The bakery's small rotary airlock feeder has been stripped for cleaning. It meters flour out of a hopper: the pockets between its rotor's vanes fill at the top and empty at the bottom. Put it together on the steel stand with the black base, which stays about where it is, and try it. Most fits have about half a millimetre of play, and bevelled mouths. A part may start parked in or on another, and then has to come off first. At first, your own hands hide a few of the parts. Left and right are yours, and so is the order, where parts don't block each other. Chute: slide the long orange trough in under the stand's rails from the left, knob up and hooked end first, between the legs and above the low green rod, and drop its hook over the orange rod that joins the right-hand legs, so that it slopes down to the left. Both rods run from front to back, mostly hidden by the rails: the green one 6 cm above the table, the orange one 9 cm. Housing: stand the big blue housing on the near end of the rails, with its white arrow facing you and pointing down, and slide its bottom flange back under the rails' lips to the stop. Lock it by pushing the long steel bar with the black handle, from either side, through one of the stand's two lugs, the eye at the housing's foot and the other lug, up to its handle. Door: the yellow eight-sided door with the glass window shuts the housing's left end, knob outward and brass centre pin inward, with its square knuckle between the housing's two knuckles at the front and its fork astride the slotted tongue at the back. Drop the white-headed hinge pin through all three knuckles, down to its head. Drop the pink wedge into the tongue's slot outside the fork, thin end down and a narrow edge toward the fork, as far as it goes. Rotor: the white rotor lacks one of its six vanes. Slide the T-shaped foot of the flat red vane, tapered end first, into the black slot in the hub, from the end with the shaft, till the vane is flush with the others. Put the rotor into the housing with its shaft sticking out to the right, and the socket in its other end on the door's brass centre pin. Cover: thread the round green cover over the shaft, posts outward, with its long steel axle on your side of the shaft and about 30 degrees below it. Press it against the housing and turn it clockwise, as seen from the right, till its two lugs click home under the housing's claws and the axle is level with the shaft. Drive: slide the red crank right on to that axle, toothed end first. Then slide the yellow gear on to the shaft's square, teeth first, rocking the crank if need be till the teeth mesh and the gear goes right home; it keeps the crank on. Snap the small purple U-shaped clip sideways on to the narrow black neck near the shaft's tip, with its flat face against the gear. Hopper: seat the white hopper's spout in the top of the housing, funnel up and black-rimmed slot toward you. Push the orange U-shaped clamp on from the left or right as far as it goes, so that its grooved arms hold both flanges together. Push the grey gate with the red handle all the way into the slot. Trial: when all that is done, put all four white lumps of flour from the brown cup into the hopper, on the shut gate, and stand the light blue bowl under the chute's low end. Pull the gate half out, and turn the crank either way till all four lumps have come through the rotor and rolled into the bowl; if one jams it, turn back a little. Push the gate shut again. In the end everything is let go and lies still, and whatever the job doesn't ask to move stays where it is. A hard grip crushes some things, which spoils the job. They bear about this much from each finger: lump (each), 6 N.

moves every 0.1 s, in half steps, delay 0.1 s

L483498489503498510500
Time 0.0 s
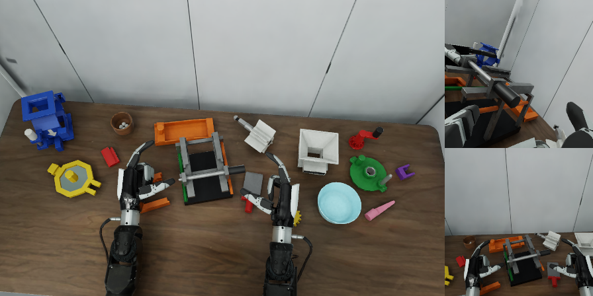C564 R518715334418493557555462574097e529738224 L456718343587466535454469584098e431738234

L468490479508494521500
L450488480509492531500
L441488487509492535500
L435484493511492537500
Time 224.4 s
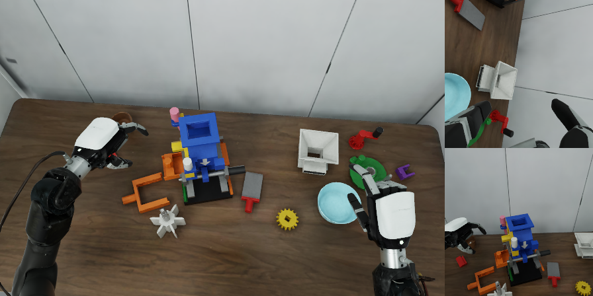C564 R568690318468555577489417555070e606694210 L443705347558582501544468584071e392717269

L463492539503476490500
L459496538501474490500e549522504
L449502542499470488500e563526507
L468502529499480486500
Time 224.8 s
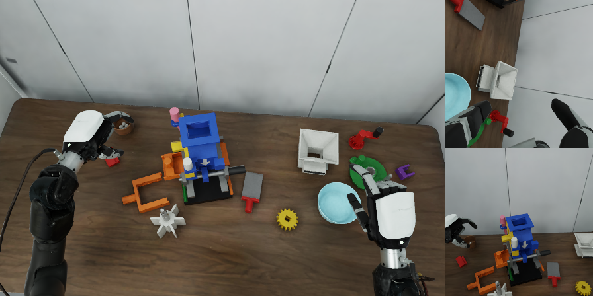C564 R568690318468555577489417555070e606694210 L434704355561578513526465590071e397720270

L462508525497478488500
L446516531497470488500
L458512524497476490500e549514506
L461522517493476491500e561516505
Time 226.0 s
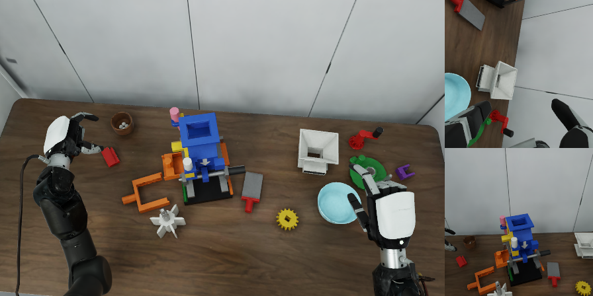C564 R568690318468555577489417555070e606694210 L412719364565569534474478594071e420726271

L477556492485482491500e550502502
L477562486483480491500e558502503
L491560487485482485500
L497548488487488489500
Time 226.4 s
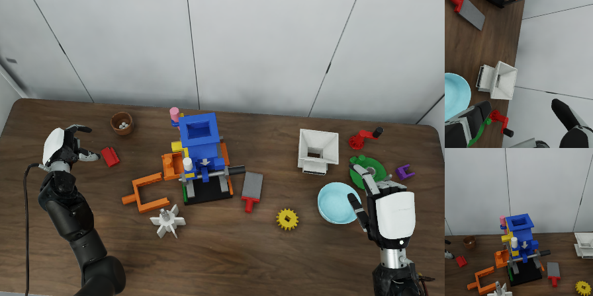C564 R568690318468555577489417555070e606694210 L406730362564568536460489591071e427727271

L497540488489490493500
L495534488492490497500e541494507
L495528490494492497500e547492510
L505522494495496492500
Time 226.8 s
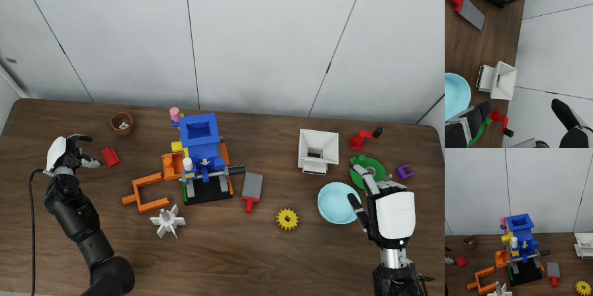C564 R568690318468555577489417555070e606694210 L404738360564568536453497588071e433727271

L504514496496496496500
L500514496496496498500e529490512
L500516496496496498500e535486515
L504514498496496496500
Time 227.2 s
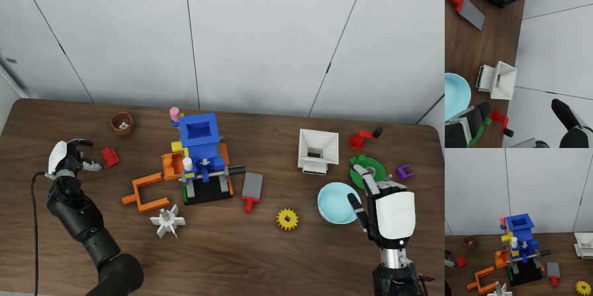C564 R568690318468555577489417555070e606694210 L404741359564568536451501587071e437725272

L504510498
L500506498
L500504498e515492509
Le515492509
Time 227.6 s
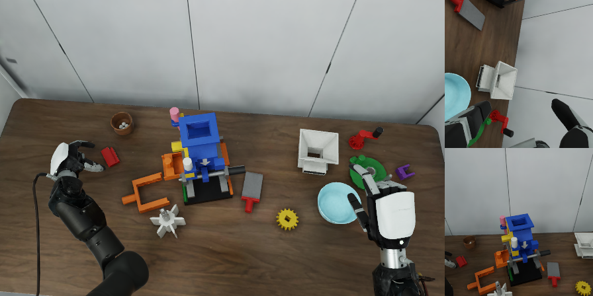C564 R568690318468555577489417555070e606694210 L405742358564568535450503586071e440724273

hold
hold
hold
hold
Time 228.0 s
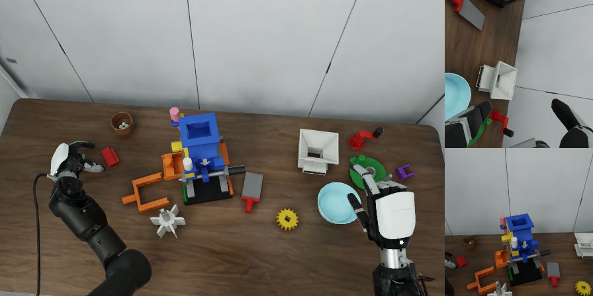C564 R568690318468555577489417555070e606694210 L405743358565568536449503586071e442724274

L508510505
L517520511
L525524512
L527524512e531488507
L521518510e531486509
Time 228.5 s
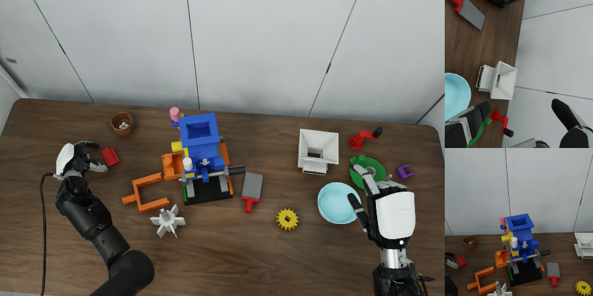C564 R568690318468555577489417555070e606694210 L407746360564568535449503586071e444723274

L517512511
L513510507
L508510505
L506506503500500498495
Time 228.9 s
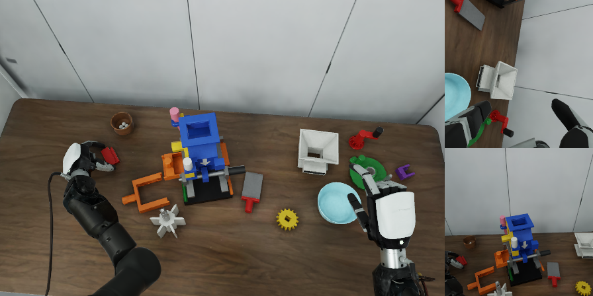C564 R568690318468555577489417555070e606694210 L410749362564568535449503586071e448722275

L504502502500500500495e508494505
L500502500500500500495
L502502500500500498495
L500502500500500498495
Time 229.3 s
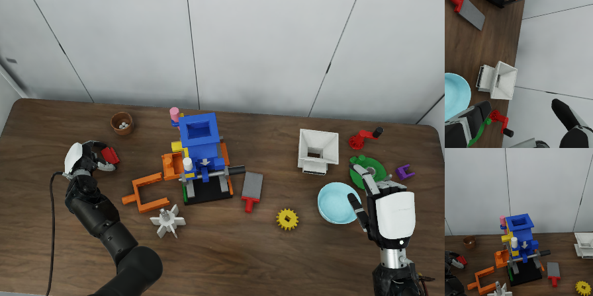C564 R568690318468555577489417555070e606694210 L411749362565568535450503586070e449721275

L500500500500500500495
L500500500500498500495
L500500500500500500495
L500500500500500500495
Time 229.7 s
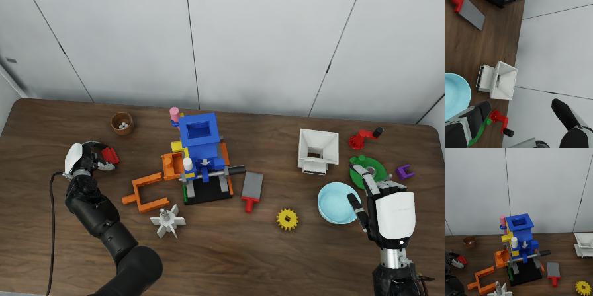C564 R568690318468555577489417555070e606694210 L411749362565568535450503586061e449721275

L498500500500500500495
L498500500500500500495
L500500500500500500495
L500486500500500500509
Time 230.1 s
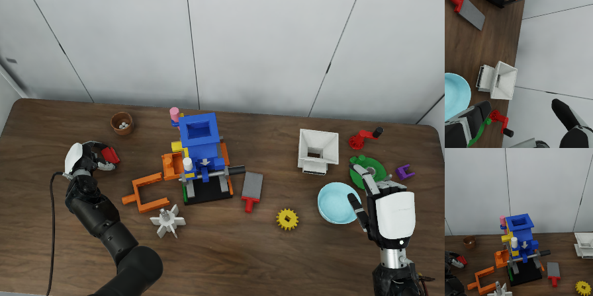C564 R568690318468555577489417555070e606694210 L411749362565567535450503586061e449721276

L500470500
L498458500
L498452502
L498468504
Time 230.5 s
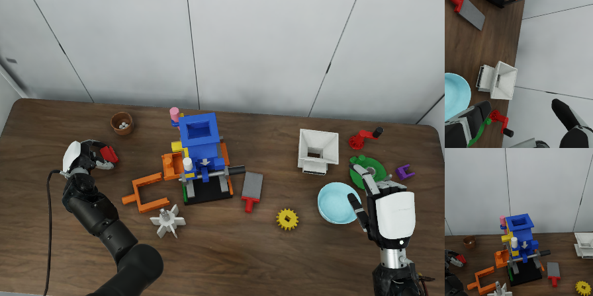C564 R568690318468555577489417555070e606694210 L411745361565568534450504586061e449720277

L498484504e509490507
L500496502e508494505
L502496502
L502496502
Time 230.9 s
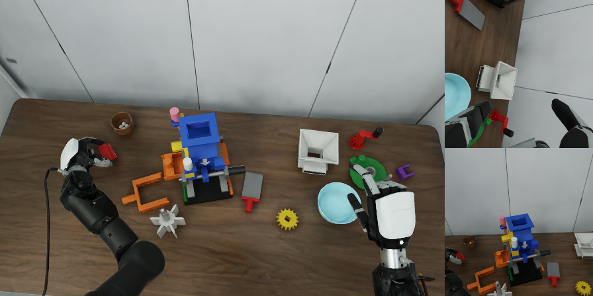C564 R568690318468555577489417555070e606694210 L411742362565567535449504586061e450718278

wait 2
L500498498500500504500e500502498
L494502495497502510500e496506494
L487506491490506521500e485512491
L479510486485510533500e477518486
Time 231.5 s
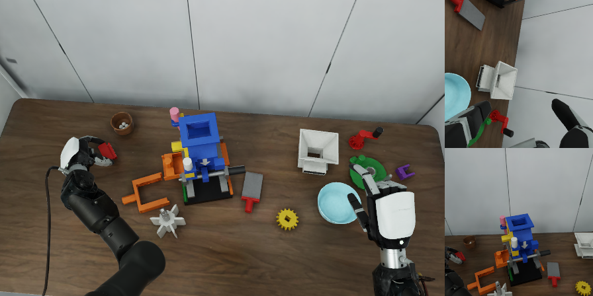C564 R568690318468555577489417555070e606694210 L411742362562571533451503587061e450719278

L472510480482514544500e468524481
L468512473478516552500e464528475
L467510469477516558500e459532469
L469508466475518564500e457532464
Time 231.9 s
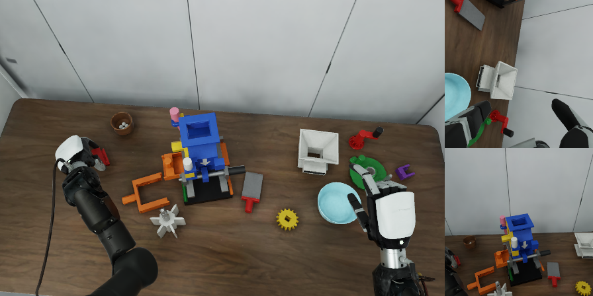C564 R568690318468555577489417555070e606694210 L406743358539590518458500591061e445723274

L473506466474518566500e454532460
L479504464474520568500e452532458
L485502463478522568500e452530452
L495500462480522568500e452530450
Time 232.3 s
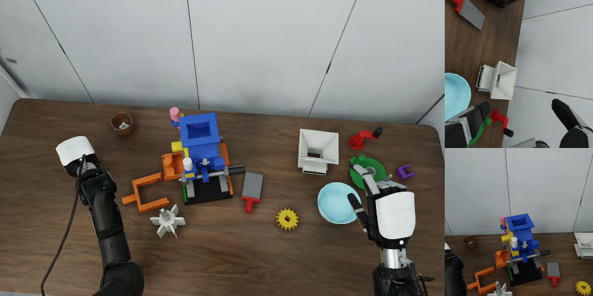C564 R568690318468555577489417555070e606694210 L400743352494600499469499595061e437728268

L503502464479520564500e454526452
L511502465483520560500e458522453
L515502469486520553500e462518455
L519504468488520545500e466516459
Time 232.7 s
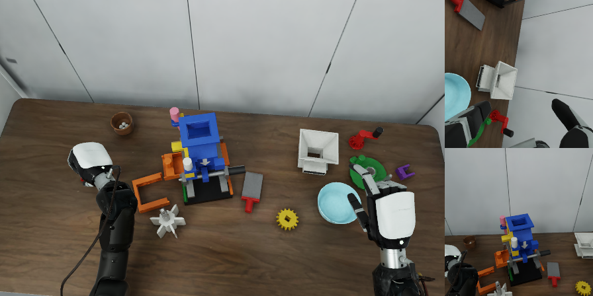C564 R568690318468555577489417555070e606694210 L401741346451587492482500598061e429732260

L520504472491516535500e471512464
L516504479492512527500e478508474
L511506485495508516500e487504483
L503504492499504506500e493502491
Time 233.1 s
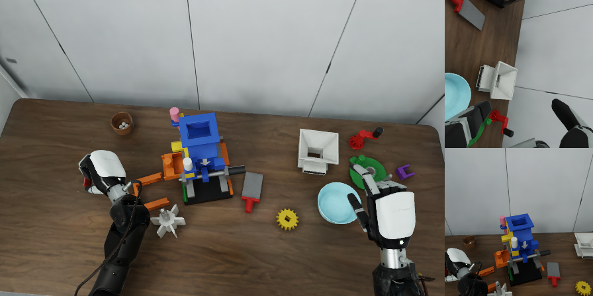C564 R568690318468555577489417555070e606694210 L404741342433574493492502600061e425734254

L497504494
L496502496
L498502498
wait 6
L500512500
L500522500
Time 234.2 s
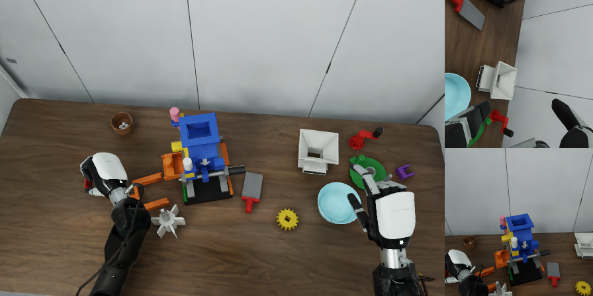C564 R568690318468555577489417555070e606694210 L404741341431572493493502600061e424735253

L500526498
L500522498e519504490
L500512498e521504492
L502516496
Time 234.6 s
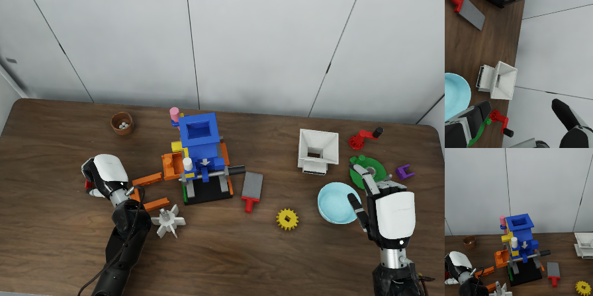C564 R568690318468555577489417555070e606694210 L404744341430571494493501600061e425735251

L500518498
L500516498
L500512498
L500514498
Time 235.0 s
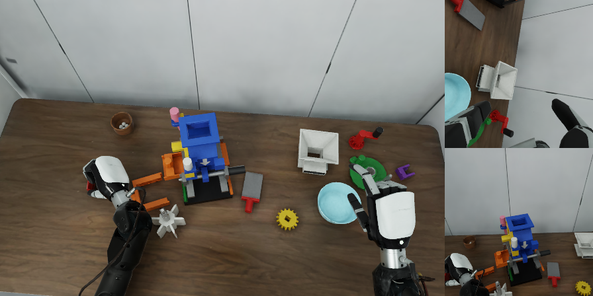C564 R568690318468555577489417555070e606694210 L404747341430572494494502600061e426736251

L500510498
L500506498
hold
hold
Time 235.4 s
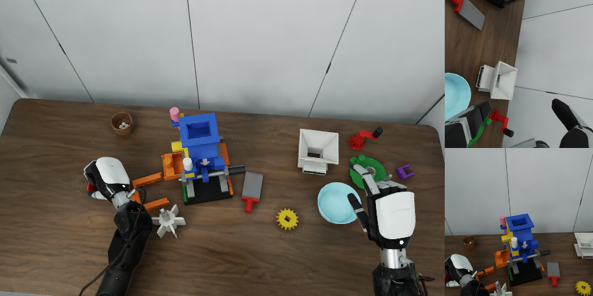C564 R568690318468555577489417555070e606694210 L404748341430572494493502600061e426736250

hold
L500500500500498500531
L500500500500500500531
L500502500500500500514
hold
